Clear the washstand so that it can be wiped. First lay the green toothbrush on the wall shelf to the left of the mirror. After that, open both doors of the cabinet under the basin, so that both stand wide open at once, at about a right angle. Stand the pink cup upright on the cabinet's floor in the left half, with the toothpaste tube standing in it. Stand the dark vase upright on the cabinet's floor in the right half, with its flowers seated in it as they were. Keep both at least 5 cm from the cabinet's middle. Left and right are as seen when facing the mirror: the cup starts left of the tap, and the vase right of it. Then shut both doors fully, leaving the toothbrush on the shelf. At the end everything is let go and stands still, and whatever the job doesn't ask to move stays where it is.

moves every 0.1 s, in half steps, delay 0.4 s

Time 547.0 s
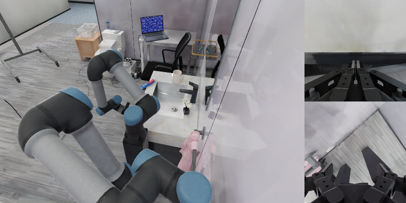C544 R520671283499600500420499439085 L467800507580556481477500403001

L481520495505500520499
L469516492505500518499
L464512491504500514499
L463508483502500514499
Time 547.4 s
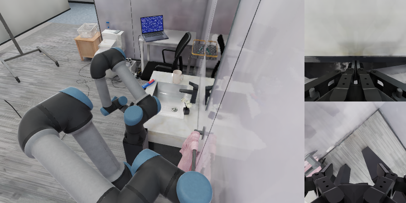C544 R520671283499600500420499439085 L469803507571569483477500403001

L464506475502502512499
L465504469502502512499
L467502466502502512499
L467502464504502512499
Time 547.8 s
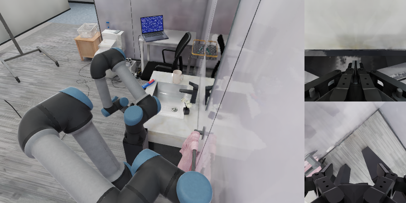C544 R520671283499600500420499439085 L466805506567573485477500403001

L465502465504502512499
L465502465503502510499
L465500465503502510499
L465500465501502510499
